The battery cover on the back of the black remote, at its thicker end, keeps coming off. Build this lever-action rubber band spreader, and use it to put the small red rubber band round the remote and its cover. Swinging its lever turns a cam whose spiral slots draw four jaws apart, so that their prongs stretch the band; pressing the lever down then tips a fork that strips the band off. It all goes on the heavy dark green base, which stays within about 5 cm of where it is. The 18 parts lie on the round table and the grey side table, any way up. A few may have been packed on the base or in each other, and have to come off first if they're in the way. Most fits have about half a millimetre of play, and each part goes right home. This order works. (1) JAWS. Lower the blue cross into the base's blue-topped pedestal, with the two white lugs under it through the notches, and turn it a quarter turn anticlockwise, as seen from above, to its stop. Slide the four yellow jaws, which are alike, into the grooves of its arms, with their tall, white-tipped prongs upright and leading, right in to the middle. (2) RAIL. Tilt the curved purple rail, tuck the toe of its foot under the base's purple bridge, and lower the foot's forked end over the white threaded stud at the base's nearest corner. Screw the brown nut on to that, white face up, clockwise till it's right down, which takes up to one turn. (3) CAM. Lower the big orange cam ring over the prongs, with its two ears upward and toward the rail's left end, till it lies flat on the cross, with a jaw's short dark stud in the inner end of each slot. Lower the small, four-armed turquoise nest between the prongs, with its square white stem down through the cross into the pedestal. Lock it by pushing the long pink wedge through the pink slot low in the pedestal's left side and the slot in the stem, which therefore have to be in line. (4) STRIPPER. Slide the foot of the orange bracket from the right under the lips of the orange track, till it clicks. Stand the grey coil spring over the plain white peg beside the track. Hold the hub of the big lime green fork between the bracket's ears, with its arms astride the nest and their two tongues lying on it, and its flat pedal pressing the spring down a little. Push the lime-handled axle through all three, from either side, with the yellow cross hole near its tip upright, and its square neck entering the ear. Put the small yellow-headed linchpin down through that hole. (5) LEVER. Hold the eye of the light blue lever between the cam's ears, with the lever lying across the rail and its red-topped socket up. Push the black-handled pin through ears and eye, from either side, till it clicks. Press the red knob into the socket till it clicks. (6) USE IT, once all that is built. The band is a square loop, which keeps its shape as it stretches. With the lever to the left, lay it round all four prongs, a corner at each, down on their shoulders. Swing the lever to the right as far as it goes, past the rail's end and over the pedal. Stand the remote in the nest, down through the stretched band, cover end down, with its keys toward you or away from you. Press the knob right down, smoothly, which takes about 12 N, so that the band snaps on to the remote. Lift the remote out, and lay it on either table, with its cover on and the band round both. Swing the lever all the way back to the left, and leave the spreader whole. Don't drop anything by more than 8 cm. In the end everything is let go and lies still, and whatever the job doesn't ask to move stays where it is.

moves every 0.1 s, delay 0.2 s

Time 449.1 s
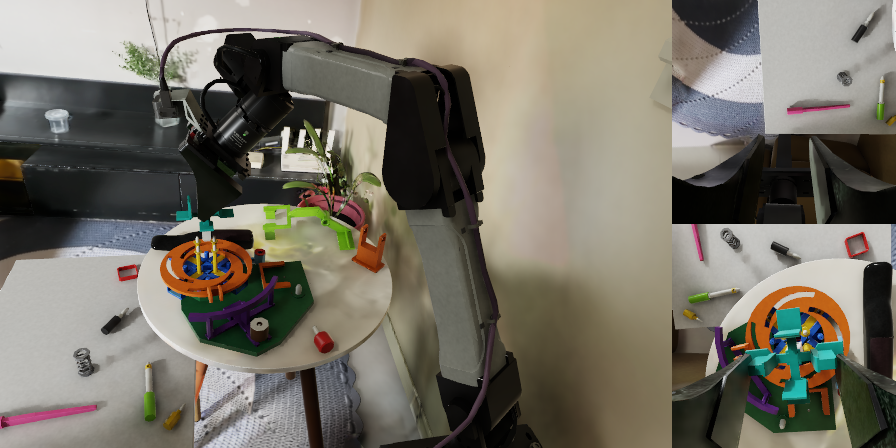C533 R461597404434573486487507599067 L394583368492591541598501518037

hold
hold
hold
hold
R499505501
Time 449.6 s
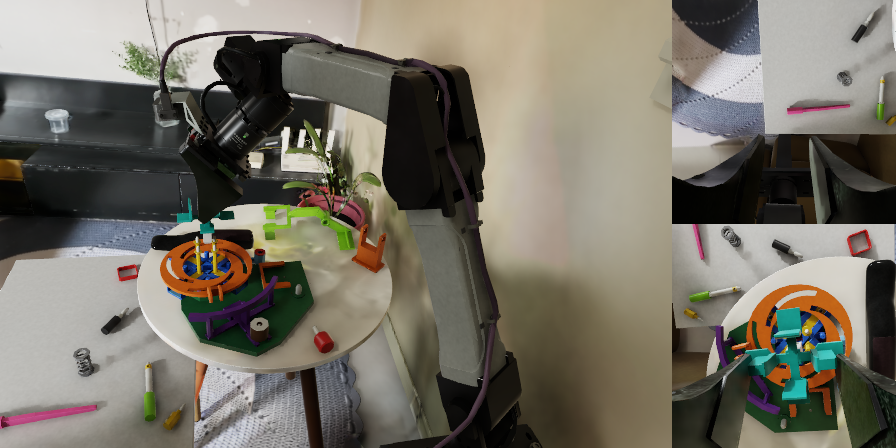C533 R461598404434574485487508599067 L394583368492591541598501518037

R499511501
R499515501500500500490
R497513503
R497510503
R497511503
R497509503
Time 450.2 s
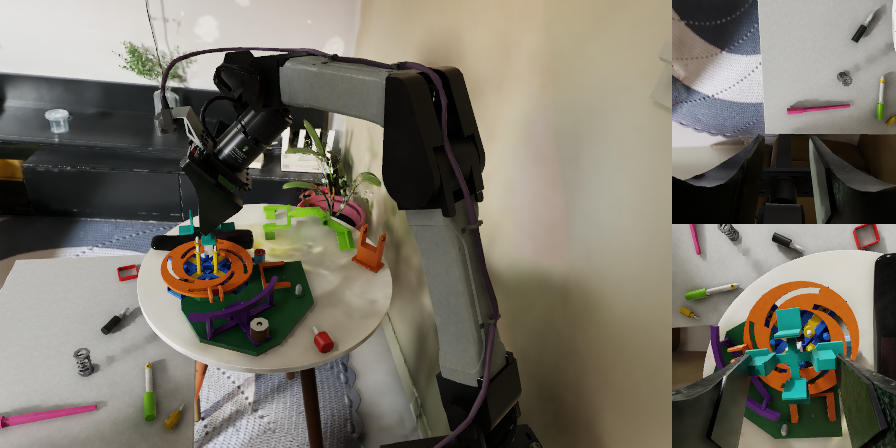C533 R461604404435574484487510599067 L394583368492591541598501518037

R497504503
R497503503
R497504503
R498506502
R498507502500501501490
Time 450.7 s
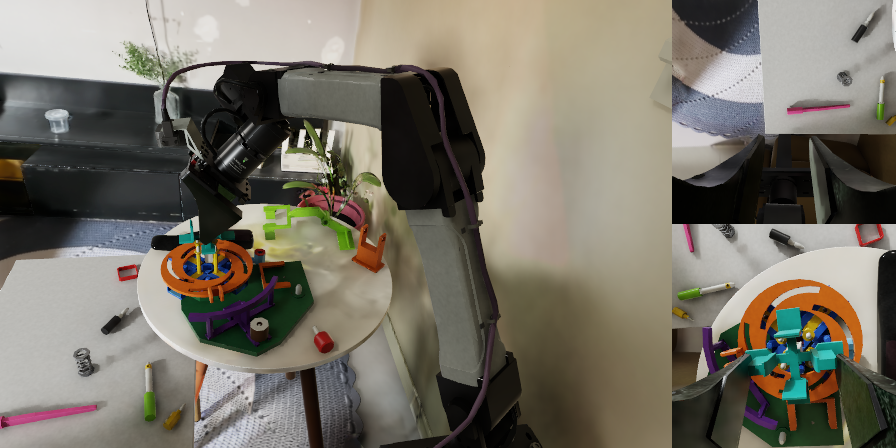C533 R461608404435574485487509599067 L394583368492591541598501518037

R498505502
R498501503
R498499502
R499499502
hold
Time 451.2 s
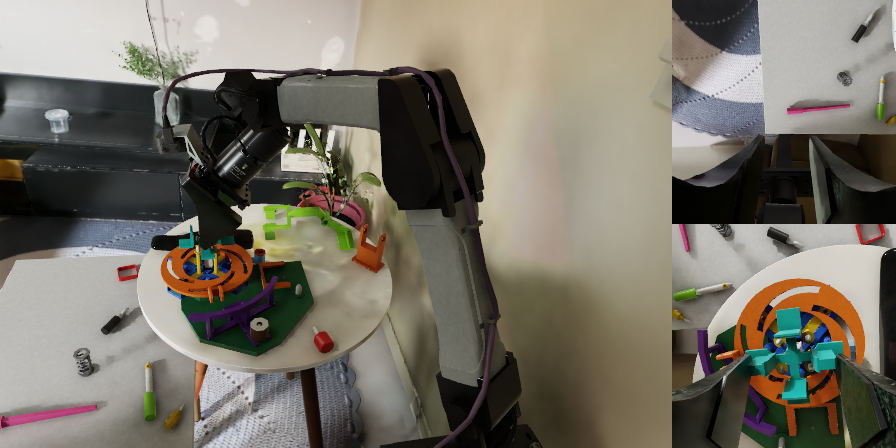C533 R461610404434574485488509599067 L394583368492591541598501518037

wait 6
R500502501
R499505501
R499507501
R500509500
R500509500
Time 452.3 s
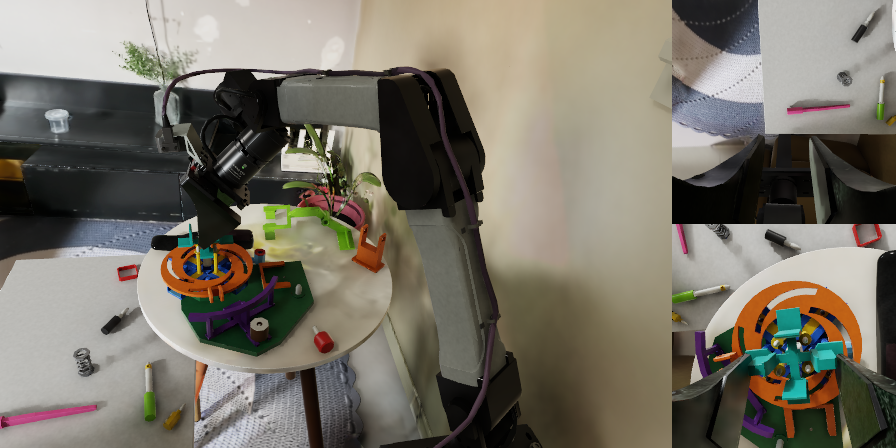C533 R460610405434574485488508599067 L394583368492591541598501518037

R500509500
R499509501
R499509501
R500508501
R500506501
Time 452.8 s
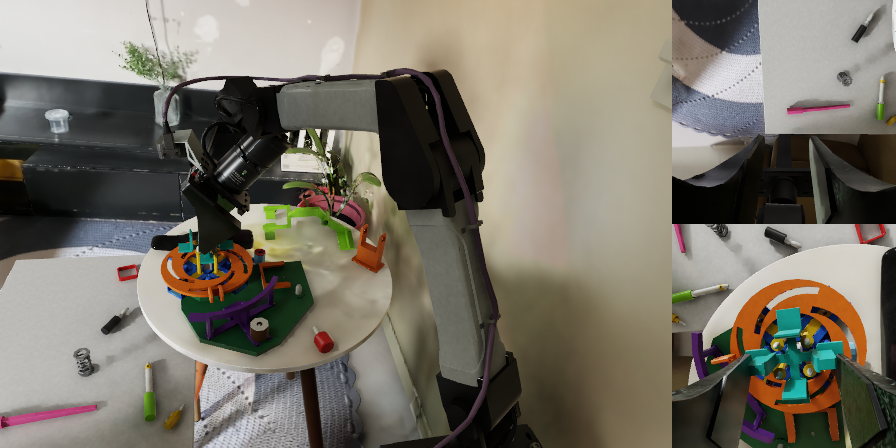C533 R460612404434574485488509599067 L394583368492591541598501518037

R500505501
R500504501
R500503501
R500503501
R500502501
hold
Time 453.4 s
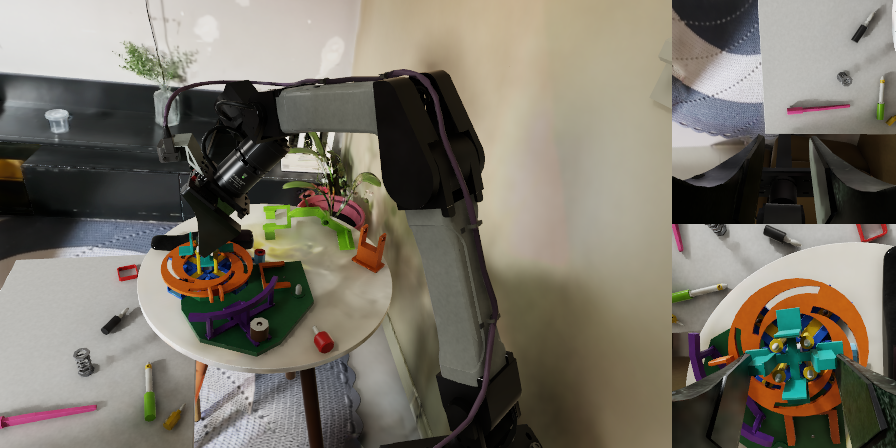C533 R460614404434574485488509599067 L394583368492591541598501518037

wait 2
R500503500
R500506501
R500506501
R500507501
R499507500
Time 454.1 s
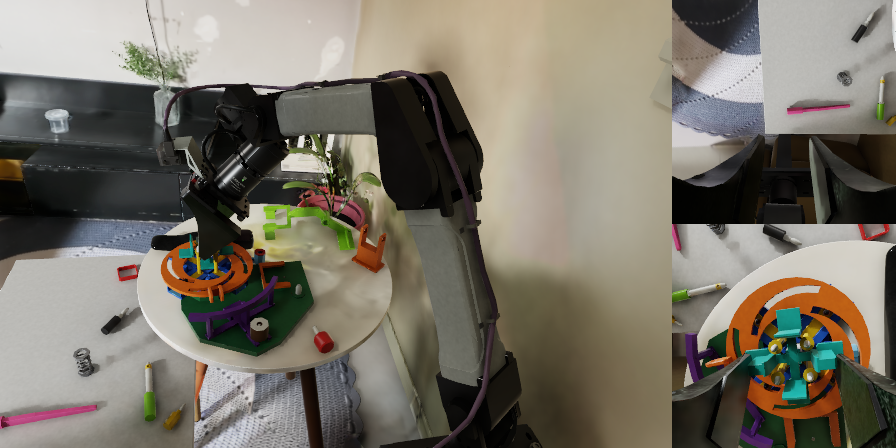C533 R460616405434574485488509599066 L394583368492591541598501518037

R499505500
R499506500
R500507501
R500507501
R500504501
